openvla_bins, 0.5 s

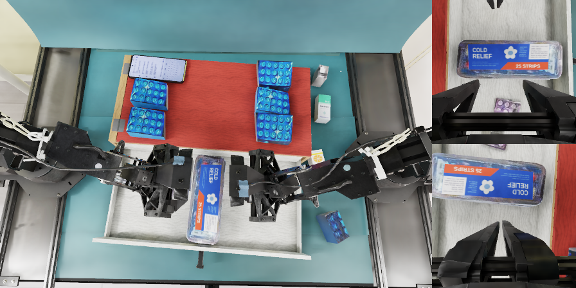R 61 103 661, -50 18 85, 2 -98 22, 0. L -73 97 648, 53 29 80, -7 95 -29, 63. Camera 806, 1 -28 -96

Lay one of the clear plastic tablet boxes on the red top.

121 136 131 120 130 144 0 121 136 130 130 130 128 248
